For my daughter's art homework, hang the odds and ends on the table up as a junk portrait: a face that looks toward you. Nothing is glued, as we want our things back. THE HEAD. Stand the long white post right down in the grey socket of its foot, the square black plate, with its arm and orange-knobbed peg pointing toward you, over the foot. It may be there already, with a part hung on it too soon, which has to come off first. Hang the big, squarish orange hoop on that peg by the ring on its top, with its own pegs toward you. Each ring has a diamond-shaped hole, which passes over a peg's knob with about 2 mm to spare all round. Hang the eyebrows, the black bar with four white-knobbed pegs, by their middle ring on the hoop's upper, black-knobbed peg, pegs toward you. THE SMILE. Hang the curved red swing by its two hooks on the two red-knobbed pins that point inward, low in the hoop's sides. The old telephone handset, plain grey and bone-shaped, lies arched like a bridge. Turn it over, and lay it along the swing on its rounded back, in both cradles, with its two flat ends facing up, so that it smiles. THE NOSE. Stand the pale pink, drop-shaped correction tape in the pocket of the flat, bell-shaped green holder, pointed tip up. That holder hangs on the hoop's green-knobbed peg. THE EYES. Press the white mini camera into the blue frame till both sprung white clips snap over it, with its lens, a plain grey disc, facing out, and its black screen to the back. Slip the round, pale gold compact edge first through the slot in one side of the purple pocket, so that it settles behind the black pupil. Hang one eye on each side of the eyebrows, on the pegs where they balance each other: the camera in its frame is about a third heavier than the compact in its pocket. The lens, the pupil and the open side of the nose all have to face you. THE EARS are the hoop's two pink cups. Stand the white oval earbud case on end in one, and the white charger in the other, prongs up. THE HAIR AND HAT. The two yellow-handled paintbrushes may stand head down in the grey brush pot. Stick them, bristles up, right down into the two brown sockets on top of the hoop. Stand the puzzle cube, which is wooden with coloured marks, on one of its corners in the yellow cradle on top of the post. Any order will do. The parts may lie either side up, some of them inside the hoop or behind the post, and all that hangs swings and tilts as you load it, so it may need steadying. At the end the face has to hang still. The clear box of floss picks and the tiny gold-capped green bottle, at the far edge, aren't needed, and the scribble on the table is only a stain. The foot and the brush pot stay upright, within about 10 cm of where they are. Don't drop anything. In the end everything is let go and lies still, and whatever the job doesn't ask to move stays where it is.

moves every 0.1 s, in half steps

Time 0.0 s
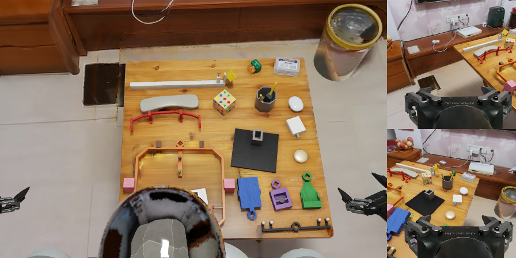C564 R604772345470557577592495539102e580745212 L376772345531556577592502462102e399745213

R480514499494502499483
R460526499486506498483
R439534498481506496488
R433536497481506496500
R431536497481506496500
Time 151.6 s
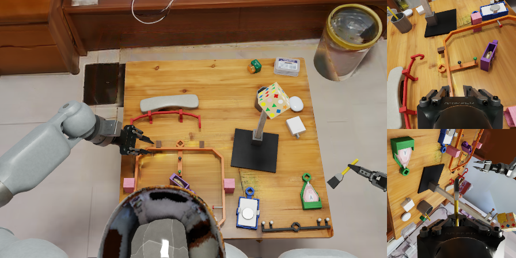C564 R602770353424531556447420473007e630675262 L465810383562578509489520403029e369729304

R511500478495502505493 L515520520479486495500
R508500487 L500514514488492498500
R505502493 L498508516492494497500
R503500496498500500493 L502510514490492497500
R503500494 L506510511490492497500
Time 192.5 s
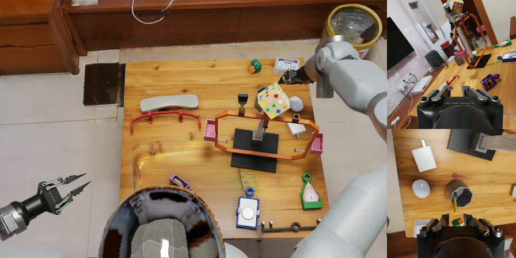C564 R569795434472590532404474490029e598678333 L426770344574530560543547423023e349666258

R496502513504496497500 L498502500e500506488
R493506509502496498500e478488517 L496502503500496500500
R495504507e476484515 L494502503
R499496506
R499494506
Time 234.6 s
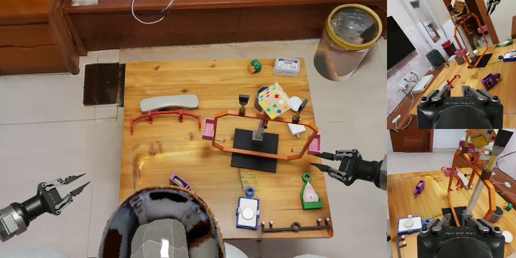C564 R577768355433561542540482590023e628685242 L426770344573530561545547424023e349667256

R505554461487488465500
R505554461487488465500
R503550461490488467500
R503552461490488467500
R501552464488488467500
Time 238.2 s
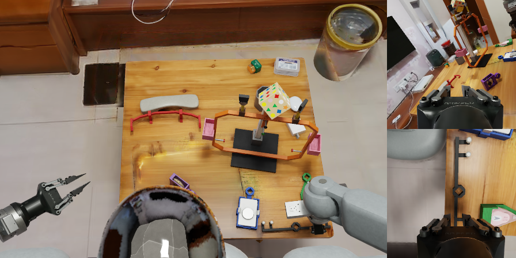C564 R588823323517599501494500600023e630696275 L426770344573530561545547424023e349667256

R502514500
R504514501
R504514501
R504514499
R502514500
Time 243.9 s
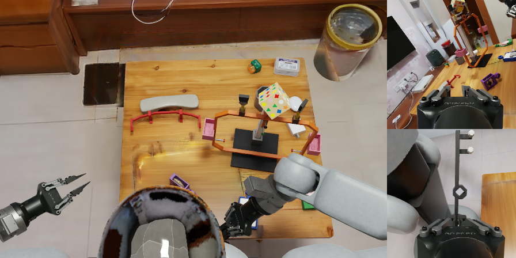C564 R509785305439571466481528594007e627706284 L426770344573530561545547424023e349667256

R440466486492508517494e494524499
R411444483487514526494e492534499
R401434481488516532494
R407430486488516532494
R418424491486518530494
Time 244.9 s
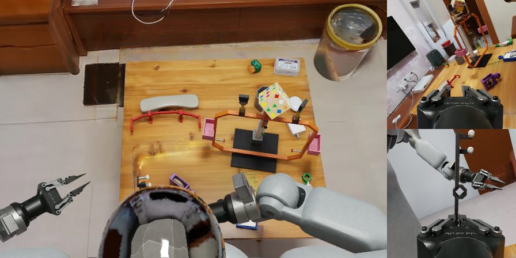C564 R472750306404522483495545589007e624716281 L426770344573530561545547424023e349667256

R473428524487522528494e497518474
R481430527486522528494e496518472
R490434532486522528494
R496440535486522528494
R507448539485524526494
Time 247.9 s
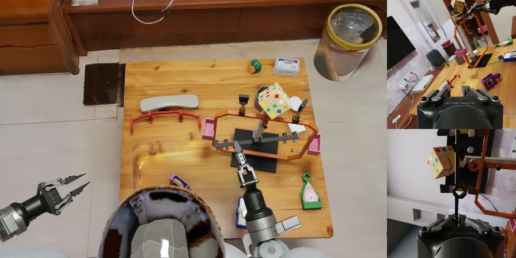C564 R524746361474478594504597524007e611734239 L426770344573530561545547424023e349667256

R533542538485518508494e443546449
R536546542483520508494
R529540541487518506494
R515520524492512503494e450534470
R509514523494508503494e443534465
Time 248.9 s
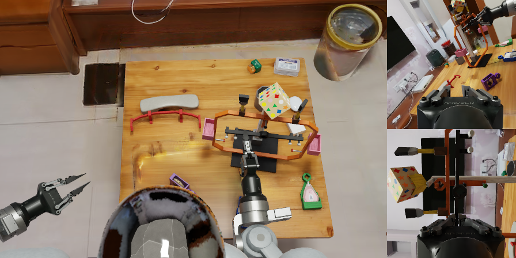C564 R532760374494495600500600505007e588750227 L426770344573530561545547424023e349667256

R508508511
R504506512498504500494
R504504512e462514487
R501500510498502500494e455516482
R509508509496504503494
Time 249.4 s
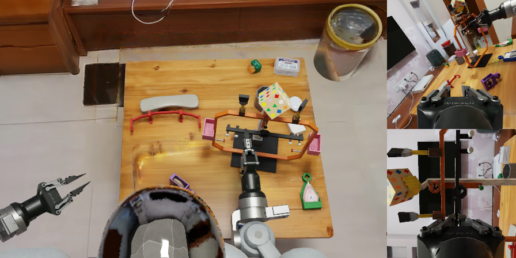C564 R533762377497497600499600503007e582753225 L426770344573530561545547424023e349667256

R505502505
R501500504
R501496504e487504496
R500496502e487504496
hold
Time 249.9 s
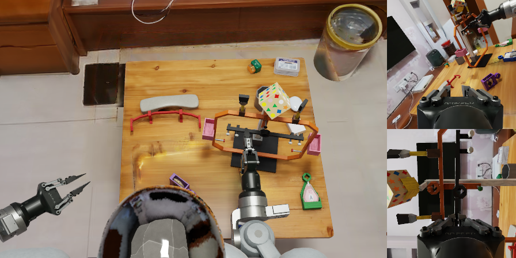C564 R533763377497498600499600502007e579754224 L426770344573530561545547424023e349667256

hold
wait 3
R501498508498500500494
R504498514494502499494
R505492520
R503490522e483514508
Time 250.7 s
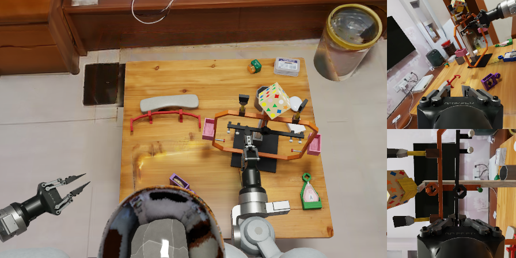C564 R534763380498500600500600500007e579755226 L426770344573530561545547424023e349667256

R503494524e479514509
R505500522
R504498516
R504500514
R504500514
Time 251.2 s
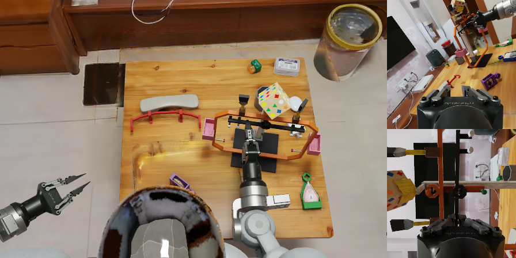C564 R534762384498500600500600500007e577757228 L426770344573530561545547424023e349667256

R502500514
R501500510
R501500506
hold
R500506502
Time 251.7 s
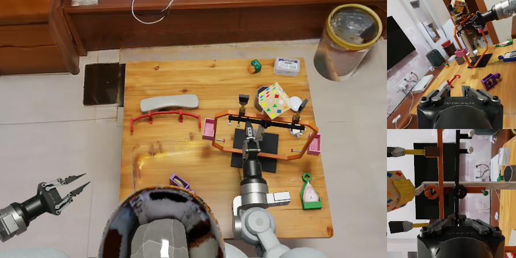C564 R535762385498500600500600500007e576758229 L426770344573530561545547424023e349667256

R500510502
R500510500
R500504500
hold
Re491502495
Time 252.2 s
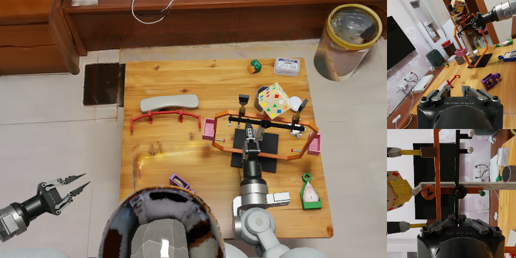C564 R535763385498500600500600500007e576758229 L426770344573530561545547424023e349667256

Re491502495
hold
hold
hold
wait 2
R500502498500500500516
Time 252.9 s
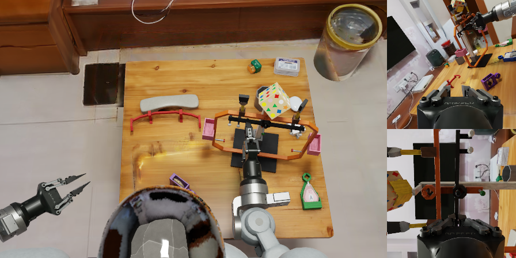C564 R535764385498500600499600500007e575758228 L426770344573530561545547424023e349667256

R499500496500500500516
R499500496500500500513
hold
hold
R500496500
R500496500
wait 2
R500498482500500500510
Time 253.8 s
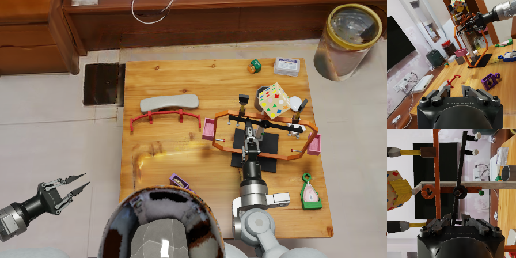C564 R535764384498500600499600500022e575757227 L426770344573530561545547424023e349667256

R501500464500500500510
R492498455497496496507
R484494454497494492500
R456492475496490482500
R433498497491484475500e506506515
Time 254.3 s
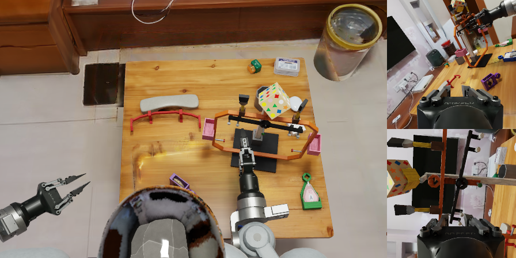C564 R529763376493504600510599496030e579753222 L426770344573530561545547424023e349667256

R452492506496488484500e500510516
R458504505496490486500
R442526504491486479500
R448522503494488483500
R452530502494488483500
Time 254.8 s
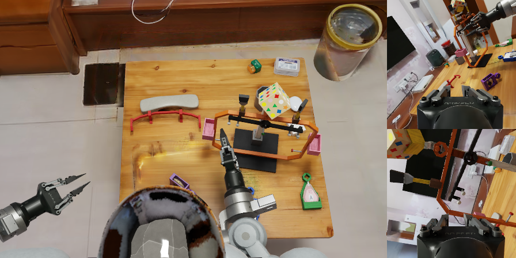C564 R516766376483512598526596493030e579756228 L426770344573530561545547424023e349667256

R446544501493486479500
R450542503493486481500
R452546502491488481500e487518522
R450548504493488477500e481520523
R454546504493488481500
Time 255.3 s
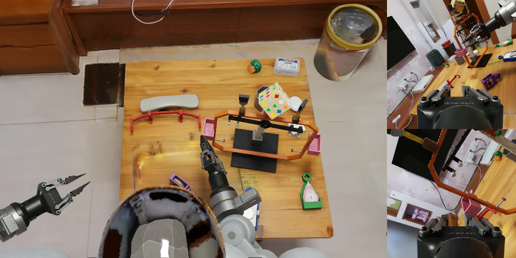C564 R503778376475522594545589491030e578760234 L426770344573530561545547424023e349667256

R457546508493488479500
R453552510494488472500
R463536509496490482500
R463536513495490478500
R460544521494490469500
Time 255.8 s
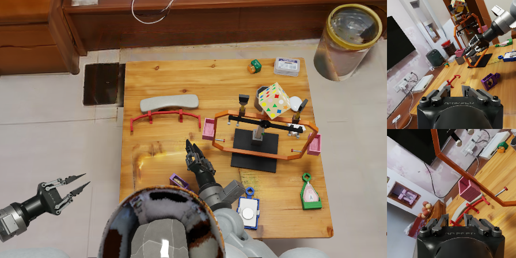C564 R493789379472532590564576492030e575764243 L426770344573530561545547424023e349667256

R457540530496490466500e467526555
R462532533496490466500
R467526539496492466500
R471518544497492464500
R476514549499494464500
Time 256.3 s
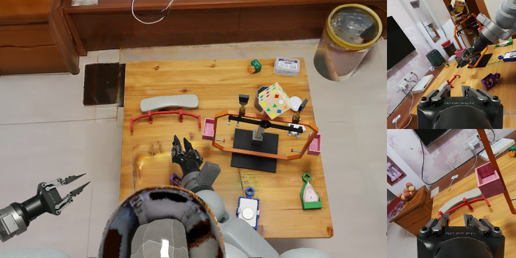C564 R485796388478544587586551496030e567769259 L426770344573530561545547424023e349667256

R481510553499494464500
R485512554499494464500e479504587
R491512558501496464500e484500591
R500522559501494464500
R501528550502494467500
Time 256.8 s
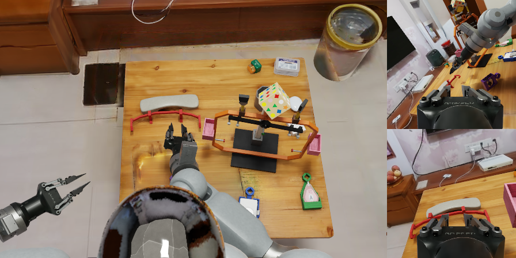C564 R483800401489550586598521500030e562770278 L426770344573530561545547424023e349667256

R507524535501498478500
R503524522500496484500
R507524519500496486500e515490538
R508524517500496488500e517488538
R512518517503498490500
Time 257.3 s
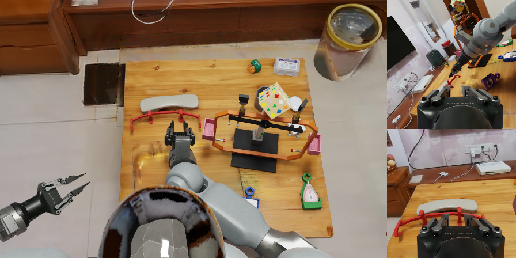C564 R484805406493551586600509504030e562769286 L426770344573530561545547424023e349667256

R508516511501498492500
R505514509501498494500
R505510509501498494500
R507512509501500494500e511490525
R505510509501500494500e512490527
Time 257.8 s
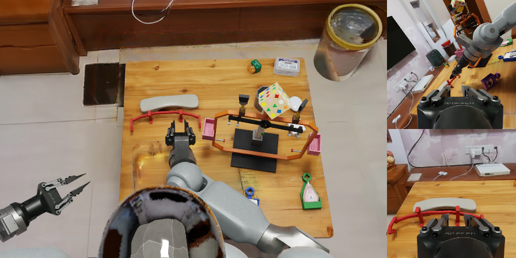C564 R485809408494550586600503505030e563767289 L426770344573530561545547424023e349667256

R508510511501498494500
R505508505
R506506503
R503502504
R503502504
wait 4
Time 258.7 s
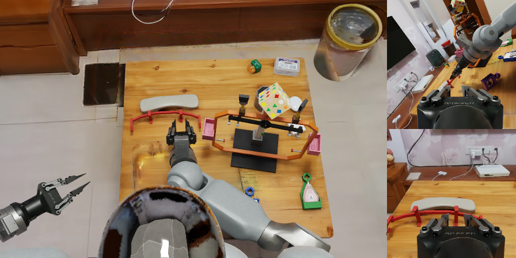C564 R486810409495550587600501506030e564767292 L426770344573530561545547424023e349667256

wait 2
R502508514
R502518530
R501520536
R500518532
R499514526
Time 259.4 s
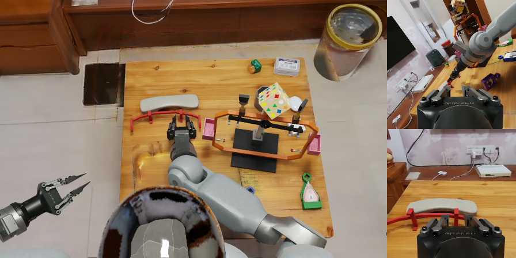C564 R486814415494550587600501506030e562766295 L426770344573530561545547424023e349667256

R502508516e501490522
R500506514e503490524
R502506516
R502508514
R497506510
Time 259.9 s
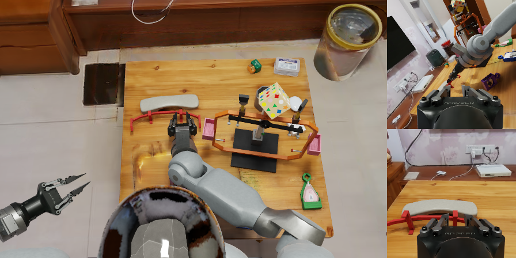C564 R486816419495550587600501505030e562764299 L426770344573530561545547424023e349667256

R497506508
R497506508e502492518
R497506508e503490522
R501502510
R505504505
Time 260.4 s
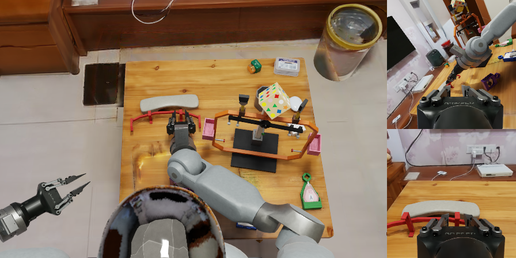C564 R485817421494550587600501506030e561763302 L426770344573530561545547424023e349667256

hold
hold
hold
hold
R500500502500500498469
R501502504500500498469
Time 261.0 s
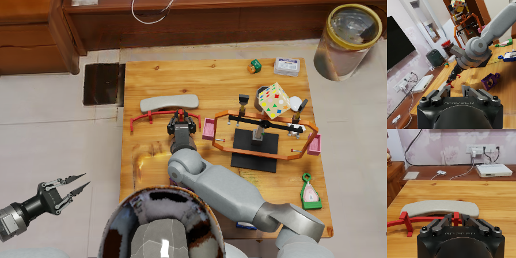C564 R486817422495550587600501506014e561763303 L426770344573530561545547424023e349667256

R500500502500500500480
R500500500500500500491
R498500500500500500491
R500500500500500500491
R500478500
R500458500
R485434496508492499491
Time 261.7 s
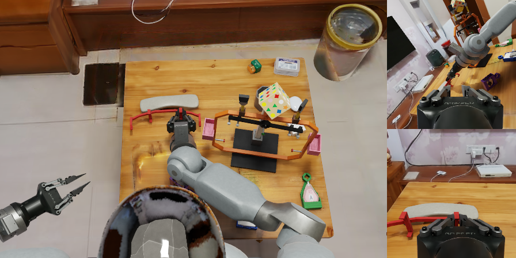C564 R486814421495550586600500506010e562762303 L426770344573530561545547424023e349667256

R472426489514486498491
R455428480518476496491
R443428477521470493491
R442430475521468489491
R442430475521468487491
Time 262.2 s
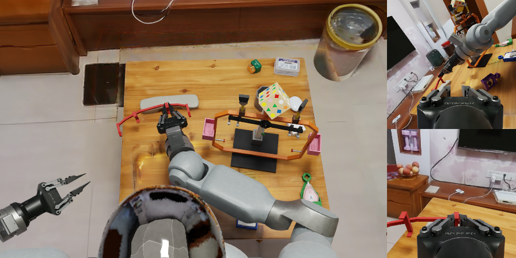C564 R474797417478537590596492526010e570759305 L426770344573530561545547424023e349667256

R444430475520468485491
R444436473518468486491
R448440471516470484491
R452444470516470482491e521478519
R451448466516468482491e523474521
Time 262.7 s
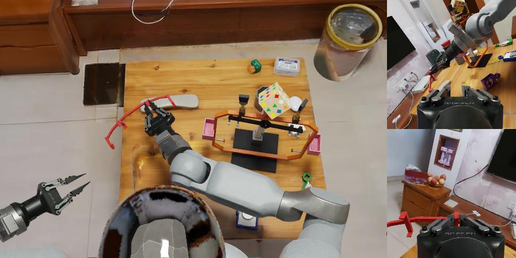C564 R460781410457528586582473550010e576753311 L426770344573530561545547424023e349667256

R457456465514470482491
R461460463514470480491
R462462459514470480491
R468470456513470478491
R472476453511470478491
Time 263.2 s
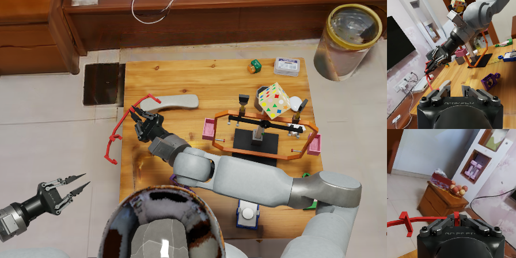C564 R449773399439529573556451567010e582742320 L426770344573530561545547424023e349667256

R477482451511470476491
R481484448511470476491
R487490445509470477491
R493496444509472475491
R501502443511472472491
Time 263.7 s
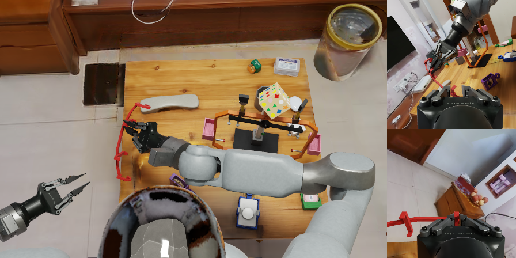C564 R445772385429539558524436573010e588729327 L426770344573530561545547424023e349667256

R502504441509472475491
R512510440509474473491
R518512439509474473491
R526516438509474473491
R532518439508476471491
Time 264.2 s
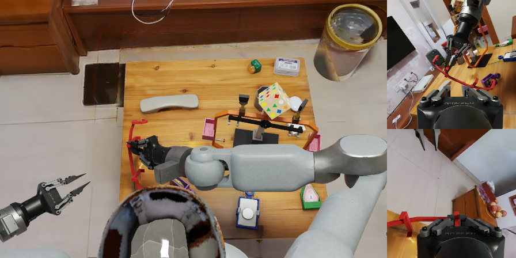C564 R450776369429555544489430570010e592716332 L426770344573530561545547424023e349667256

R519510461506486483491
R522506465506486485491
R540518454505482477491e511446511
R532510466506486481491
R536510469506488481491
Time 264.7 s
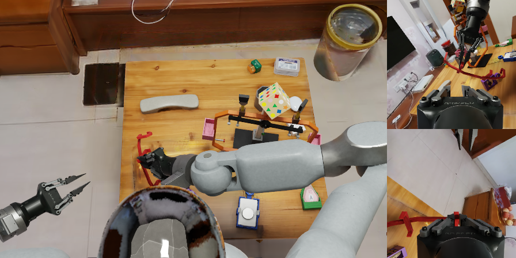C564 R458780360434565537468430564010e594704335 L426770344573530561545547424023e349667256

R549516459507486477491
R544512464506488481491
R546512468506488481491
R556514468507486477491
R553512471505488479491
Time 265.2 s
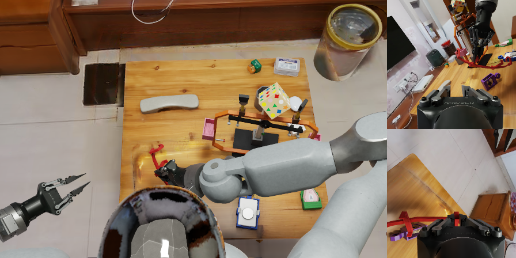C564 R471785352444575534447436556010e596694335 L426770344573530561545547424023e349667256

R555510475505490479491
R564512478507490477491
R562512480507490477491
R565512486507490477491e513474490
R567512489507490477491e517476488
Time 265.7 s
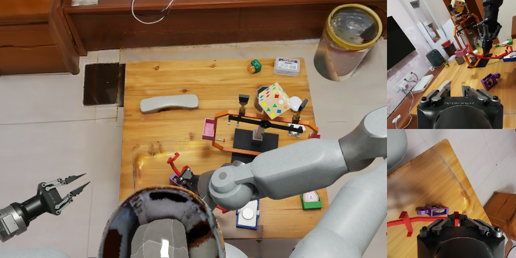C564 R487789348458584534430446546010e598684334 L426770344573530561545547424023e349667256

R563512490505492479491
R564510496507492477491
R569512503509492475491
R561512504507492477491e507486493
R560516510507492477491e509496493
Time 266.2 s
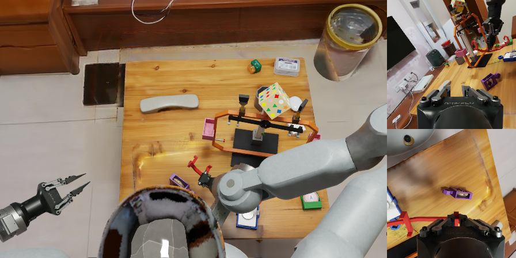C564 R504792348474589538416460538010e598678333 L426770344573530561545547424023e349667256

R561522516507492477491
R557522519507492479491
R554522527507492479491e496500503
R555528533507490475491e495512505
R549532534507492477491
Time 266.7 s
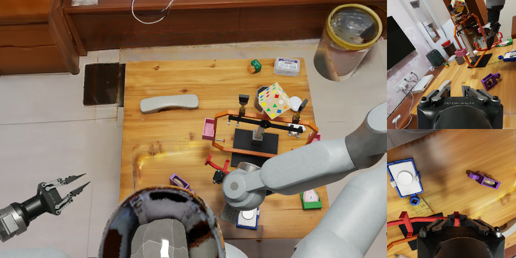C564 R519798355490590543407476528010e597677334 L426770344573530561545547424023e349667256

R541536537507492479491
R540540541507492479491e484526514
R538540541507492479491e491538509
R523530523504496487491
R513524523505496491491
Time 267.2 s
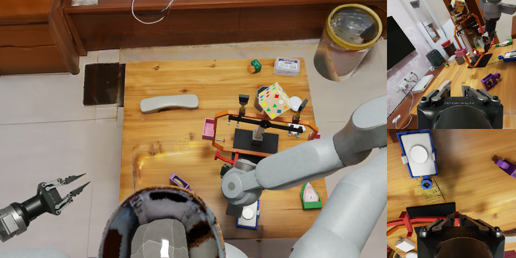C564 R528806364502588548403490521010e593682337 L426770344573530561545547424023e349667256

R511526523505494491491e500532502
R513526523503494492491e507540495
R512522515501498494491
R508516515503498494491
R504514512e505530495
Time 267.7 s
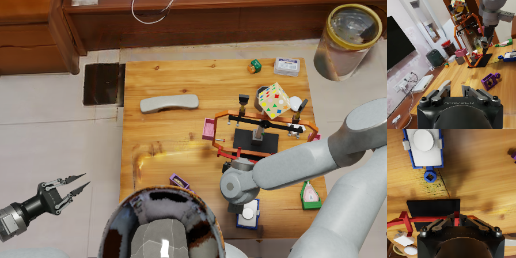C564 R530811369506586551401497517010e593687338 L426770344573530561545547424023e349667256

R503512508501498496491e517534488
R505510505
R501510506500498498491
R503508508
R501508506502498498491e511526489
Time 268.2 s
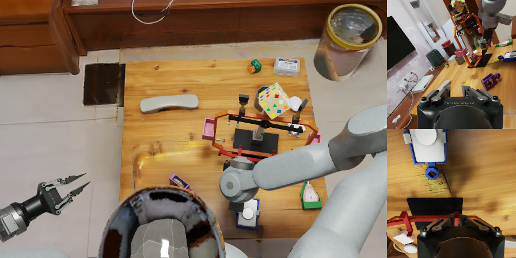C564 R532813372508585552401500516010e594691337 L426770344573530561545547424023e349667256

R498508502e514532486
R499508496
R500502500
hold
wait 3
R499500506
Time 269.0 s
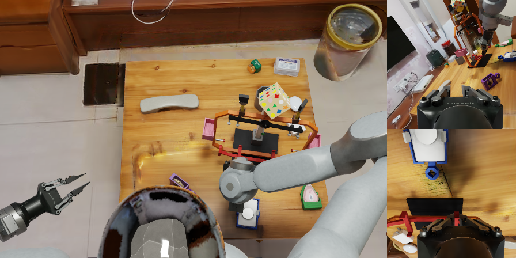C564 R532814372508585552401500515010e596694335 L426770344573530561545547424023e349667256

R502498514
R504498518
R505496520e513512488
R503496520e514516486
R504500516
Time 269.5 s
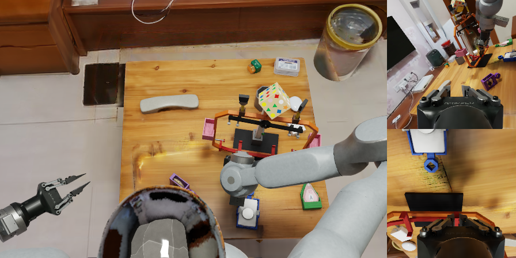C564 R533813376508585552401500515010e598696333 L426770344573530561545547424023e349667256

R502500516
R502500516
R502498518
R502498518
R502496514e505506495
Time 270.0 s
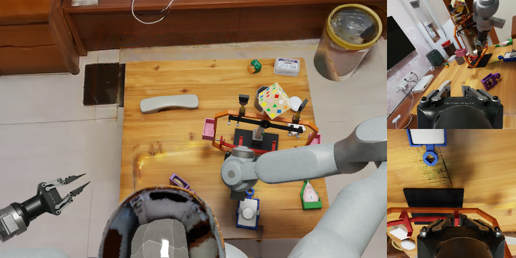C564 R533814379508585552401500515010e598696333 L426770344573530561545547424023e349667256

R501498506e505508495
R502508500
R502512498
R500512498
R498512498
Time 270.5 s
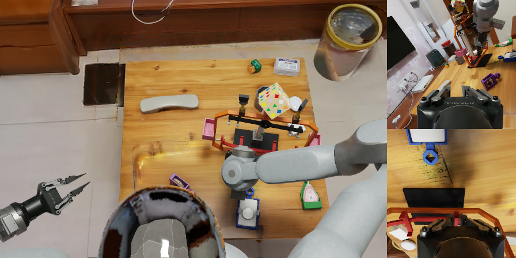C564 R534815380508585552401500516010e599697333 L426770344573530561545547424023e349667256

R496514501
R498514500
R498510498
R498506498
R496502499
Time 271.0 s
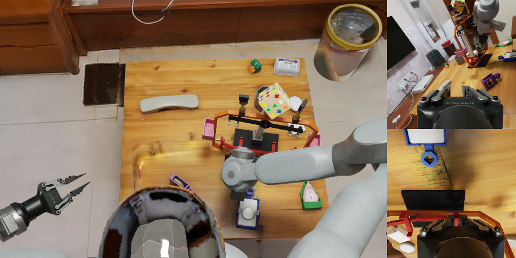C564 R534817381508585552401500516010e598699333 L426770344573530561545547424023e349667256

hold
hold
R498498498502500500517
R497498496502500500517
R497500494500500500513
R497500494
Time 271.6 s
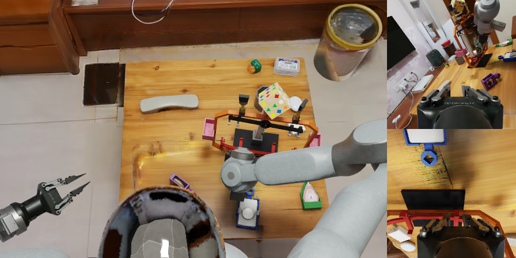C564 R534817381508585553401500516024e598699333 L426770344573530561545547424023e349667257

R497500496
R497500496
R497500496
R497500496
R497500496
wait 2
R496484488 L511510521497502504540
R495468478 L520522544493504509540
R501458480499500504500 L528520559493504509531
